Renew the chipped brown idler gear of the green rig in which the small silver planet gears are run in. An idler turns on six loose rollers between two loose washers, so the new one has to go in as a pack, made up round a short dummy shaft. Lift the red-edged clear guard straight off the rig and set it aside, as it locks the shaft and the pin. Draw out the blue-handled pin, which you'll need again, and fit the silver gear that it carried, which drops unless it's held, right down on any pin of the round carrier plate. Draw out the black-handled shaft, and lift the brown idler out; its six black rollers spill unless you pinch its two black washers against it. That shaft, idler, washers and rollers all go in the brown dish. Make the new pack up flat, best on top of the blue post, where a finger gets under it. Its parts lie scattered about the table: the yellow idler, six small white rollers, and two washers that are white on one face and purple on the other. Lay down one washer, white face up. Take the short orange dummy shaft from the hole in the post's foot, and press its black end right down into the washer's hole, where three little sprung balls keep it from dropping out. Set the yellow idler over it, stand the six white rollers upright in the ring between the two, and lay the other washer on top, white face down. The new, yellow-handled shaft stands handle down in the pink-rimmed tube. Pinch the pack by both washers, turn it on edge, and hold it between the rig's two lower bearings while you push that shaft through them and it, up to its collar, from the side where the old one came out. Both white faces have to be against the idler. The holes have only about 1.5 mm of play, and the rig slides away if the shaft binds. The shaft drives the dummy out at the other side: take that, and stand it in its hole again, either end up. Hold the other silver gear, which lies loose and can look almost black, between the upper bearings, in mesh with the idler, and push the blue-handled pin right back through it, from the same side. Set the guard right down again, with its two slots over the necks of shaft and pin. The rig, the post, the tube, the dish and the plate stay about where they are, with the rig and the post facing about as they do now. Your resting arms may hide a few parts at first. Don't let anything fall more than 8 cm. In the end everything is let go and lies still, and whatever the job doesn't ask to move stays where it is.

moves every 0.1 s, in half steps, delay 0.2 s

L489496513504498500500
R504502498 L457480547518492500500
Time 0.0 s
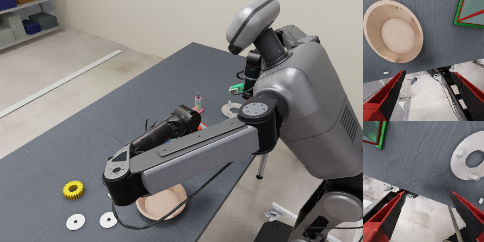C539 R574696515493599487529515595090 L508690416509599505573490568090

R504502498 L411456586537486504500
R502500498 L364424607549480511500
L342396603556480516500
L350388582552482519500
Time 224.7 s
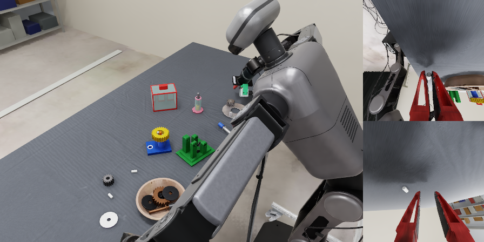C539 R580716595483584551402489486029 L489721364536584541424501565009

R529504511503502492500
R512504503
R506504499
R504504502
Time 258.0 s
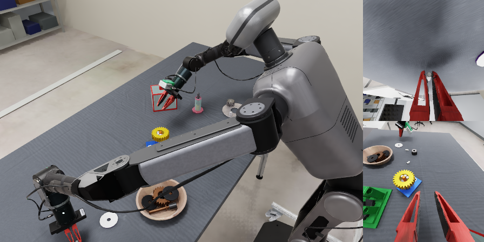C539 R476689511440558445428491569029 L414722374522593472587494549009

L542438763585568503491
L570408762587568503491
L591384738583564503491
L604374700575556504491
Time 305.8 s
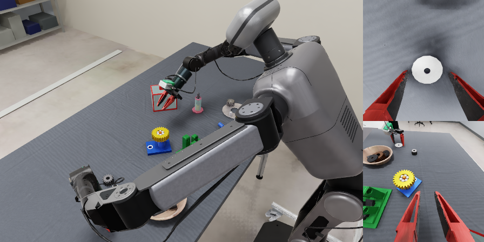C539 R476689511440558445428491569029 L434726392513599505543499410078

L501504506
L501504508
L501504506
L501504506
L501504506
L501502506
L502502504
L502502502
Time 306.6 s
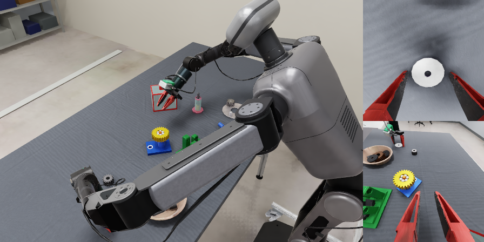C539 R476689511440558445428491569029 L434726393513599505543499410078

L502502502
L502502502
L502502502
L502502502
L502502502
L502502504
L502502504
L502502502
R500500500500500500540 L504504504
R500500500500500500540 L507504505
R500502500500500500534 L507504505
R500502500500500500515 L506504503
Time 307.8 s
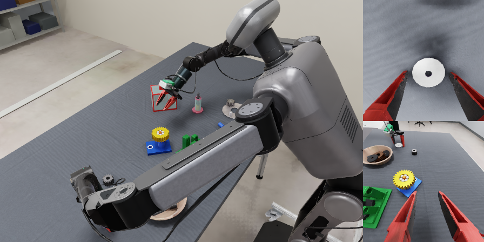C539 R476689511440558445428491569053 L434726393513599505542499409078

R500500500500500500506 L506504503502500498460
L506504503502500498460
L506504499500500498460
L506504499500500498460
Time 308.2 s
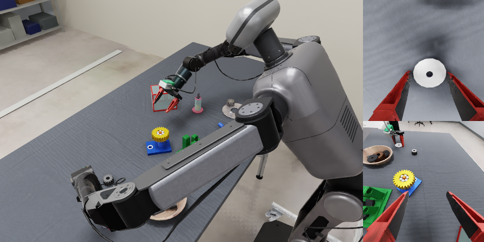C539 R476689511440558445428491569077 L434727393512599506542500409063

L506504499500500498460
L506504499500500498460
L506504499
L506504499
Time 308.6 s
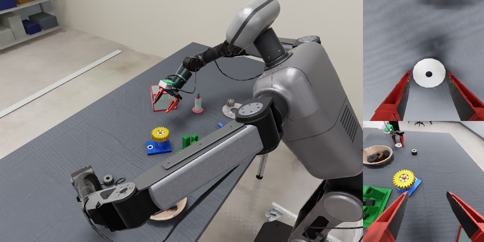C539 R476689511440558445428491569077 L434727393512599506542500409062

L506504499
L506504499
L506504499
L506504499
L506500499
L504496500
L504492498
L504490498
L502488498
L498486496
L497484494
L493482495
L491480493
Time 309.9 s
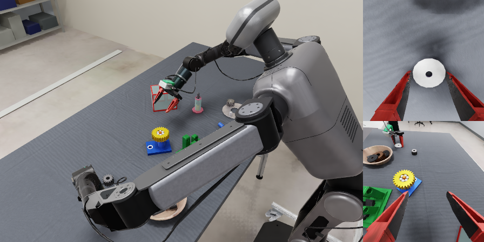C539 R476689511440558445428491569077 L436726394514599506541500409062

L491480491
L489480493
L487480493
L487478491
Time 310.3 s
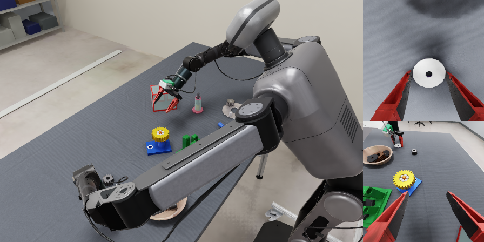C539 R476689511440558445428491569077 L437726395514599506540499409062

L487478491
L487478489
L489478489
L489478489
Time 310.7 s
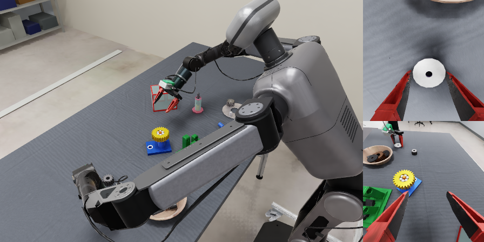C539 R476689511440558445428491569077 L436725395514599506540499408062

L489480491
L487480491
L487482491
L489484491
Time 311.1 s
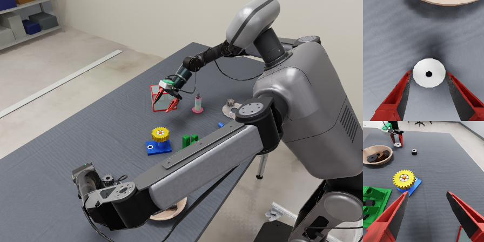C539 R476689511440558445428491569077 L436724395514599506540499408062

L489484489
L489484489
L491488491
L496494496
L498496500
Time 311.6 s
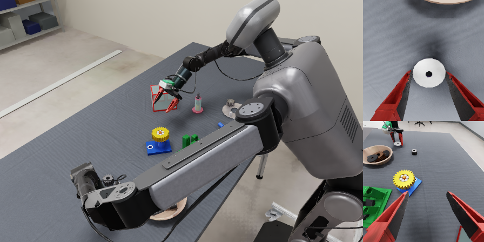C539 R476689511440558445428491569077 L435723394514599506541499409062

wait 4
R502500500
R508498497504498504500
R519492494509496509500
R529486491511494513500
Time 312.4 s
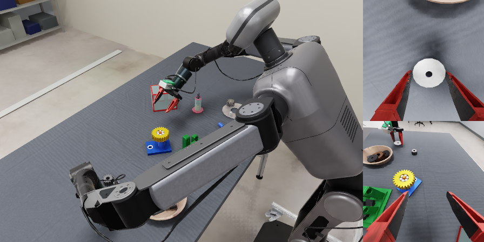C539 R476689511440558445428490569077 L435722394513599506542500409062

R538482494514492519500
R543476489514490523500
R550468483515490525500
R554460478515490527500
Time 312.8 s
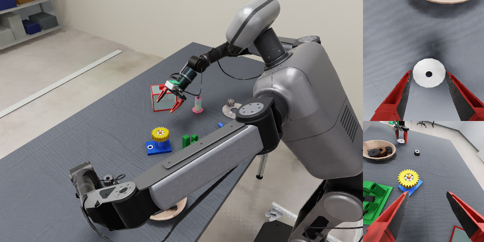C539 R482685507436555447426473562077 L435722394513599506542500409062

R559452472513488529500
R561446469511488531500
R563444467507488531500
R561444467505488530500
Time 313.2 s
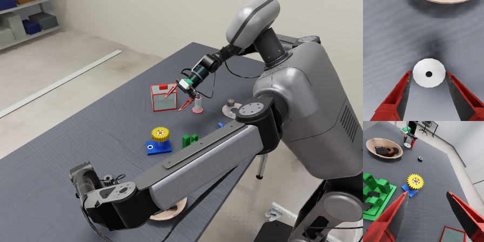C539 R493675501429546446429452552077 L435722394513599506542500409062

R557448470505490526500
R550454475504492522500
R540464480502494516500
R525480489501496508500
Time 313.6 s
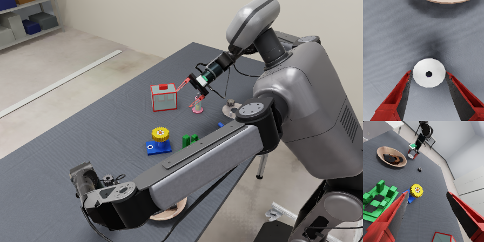C539 R502666494426536443435439545077 L435722394513599506542500409062

R512492497
R504498502
hold
R500498504
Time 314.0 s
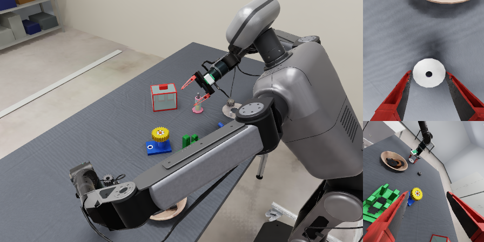C539 R506662492426532441437435543077 L435722394513599506542500409062

hold
hold
L504500502502496498490
L513500507503488490490
L523498512506480479490
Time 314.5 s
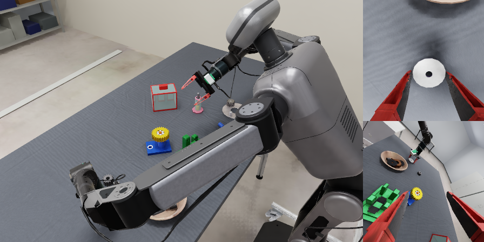C539 R506662492426532441437435543077 L435722394514599506542500409062

L530494521507474473490
L536488532511468467490
L539482544514466460490
L533476549514464460490
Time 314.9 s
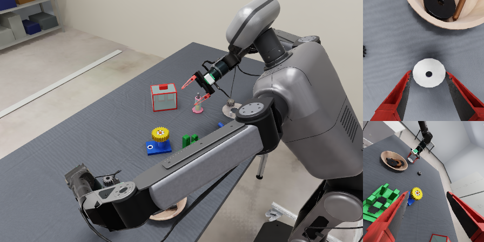C539 R506662492426532441437435543077 L441720396528595514556496417062

L526470552514464460490
L519468550514468464490
L511470545513472470490
L508476535510480477490
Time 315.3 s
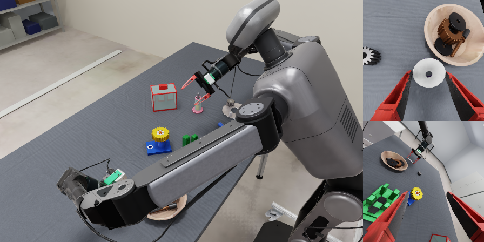C539 R506662492426532441437435543077 L447713407548580536575484436062

L504486522504488485490
L503498512501496494490
L503502506
L502502504
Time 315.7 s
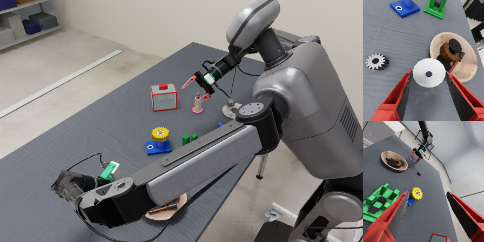C539 R506662492426532441437435543077 L448709411552573545579478443062

hold
L502504502
hold
L507500509502500496490
L519496530503498488490
L537490560506496477490
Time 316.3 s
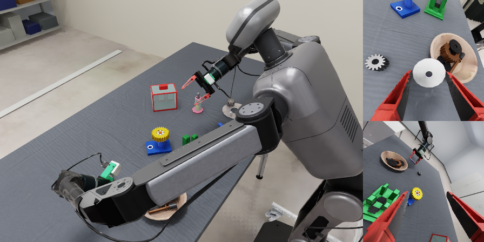C539 R506662492426532441437435543077 L448709412553572545579478443062

L558484590508494465490
L576474615509494455490
L592466629510496445490
L603454638509498437490
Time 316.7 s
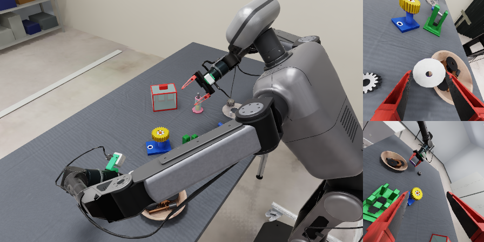C539 R506662492426532441437435543077 L458705427565556552576462447062

L607444641507500431490
L609434637504504427490
L606426632502506423490
L601422622500508424490
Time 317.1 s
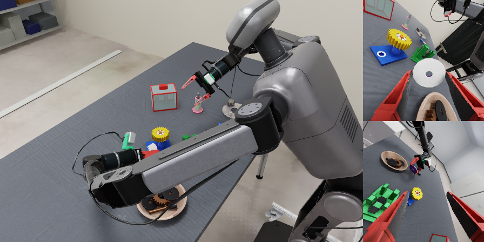C539 R506662492426532441437435543077 L474695450579523557556436447062

L592422611498512426490
L581424596497514430490
L567430585497514436490
L556438571496516442490
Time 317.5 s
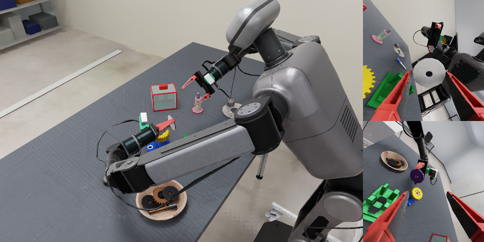C539 R506662492426532441437435543077 L491678473582479554513416447062

L544450556497514452490
L532464541498510466490
L521480524500508480490
L511492509499504492490
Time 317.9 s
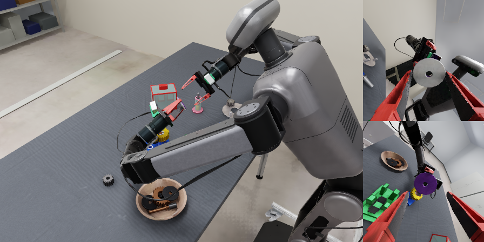C539 R506662492426532441437435543077 L500665487572449548475417450062

L502500504
L500500500
hold
hold
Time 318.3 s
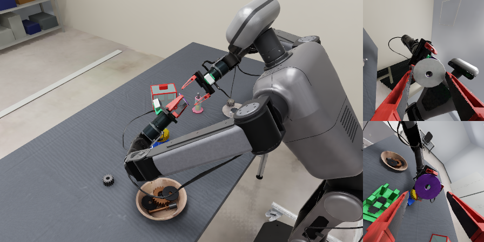C539 R506662492426532441437435543077 L502664488571447547471418451062

R497500494
R495500490500500502500
R495498488
R493500489
R491502489
R489504491
R489504491
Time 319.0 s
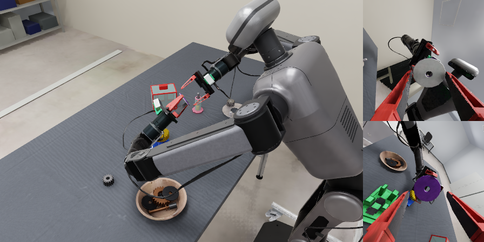C539 R506662491426532441438434543077 L502664488571447546470418451062

R491504495
R491504495
R491506495
R491506493
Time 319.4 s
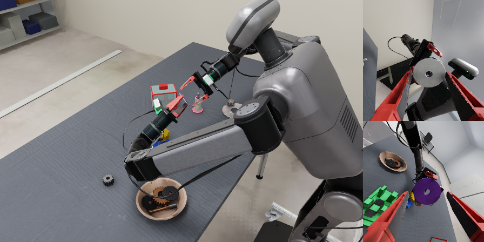C539 R504662490426531441438434543077 L502664488571447546470418451062

R493506493
R493506495
R493506495
R491504495
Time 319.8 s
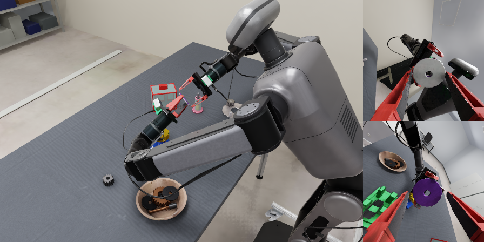C539 R503662489426531441438434543077 L502664488571447546470418451062

R491504493
R491504493
R491506493
R491506495
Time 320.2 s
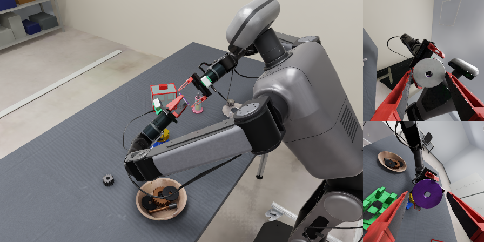C539 R503662489426531441438434543077 L502664488571447546470418451062

R493506495
R496504496
R496504496
R496504496
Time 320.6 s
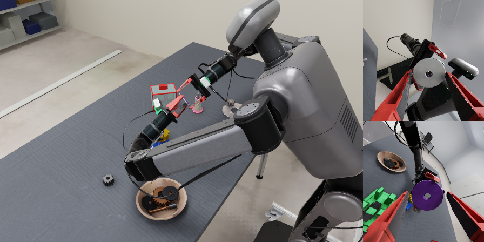C539 R502663488426531441438434543077 L502664488571447546470418451062

R498504498
hold
hold
hold
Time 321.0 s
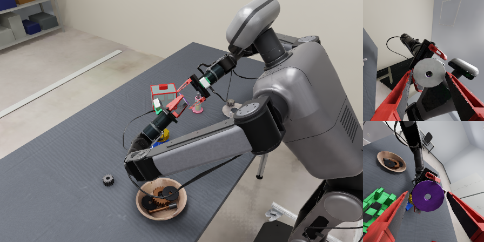C539 R501663488426531441438434543077 L502664488571447546470418451062

R500500500500502500460
R500500500500502500460
R500500498500500502460
R500500500500500502460
R500498498500500500460
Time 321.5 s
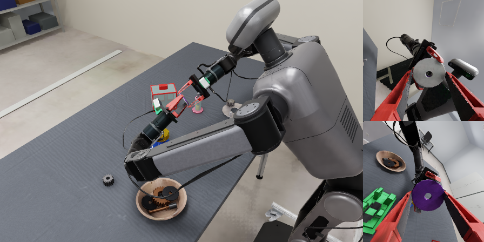C539 R501664488425531442438434544063 L502664488570447547470418451062

R500498498500500500460
hold
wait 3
L500500500500500500514
L500500500500500500514
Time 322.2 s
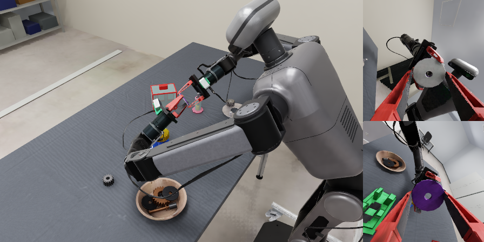C539 R501664488425531442439434544063 L502664488570447547470418451062

L500500500500500500512
hold
hold
hold
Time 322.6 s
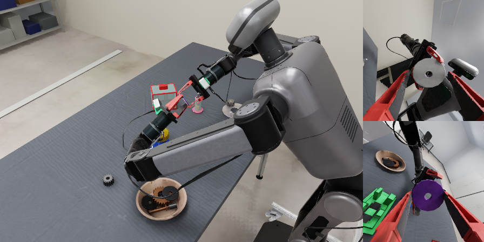C539 R501664488425532442439434543063 L502664488570447547470418451075

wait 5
L483514492
L455536471
L448546465
L470530481
L492512497
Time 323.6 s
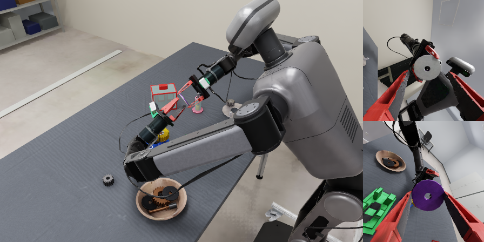C539 R501664488425532442439434543063 L495669483570446546470418451075

hold
hold
hold
hold
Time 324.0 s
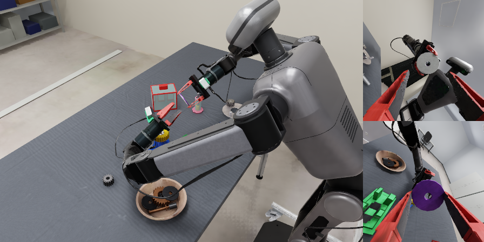C539 R501664488425532442439434543063 L494670483570447547471418451075

L443496490497488510500
L312470454491460533500
L204428405489434551500
L276432415494450539500
L349436425499464526500
L442472468499486510500
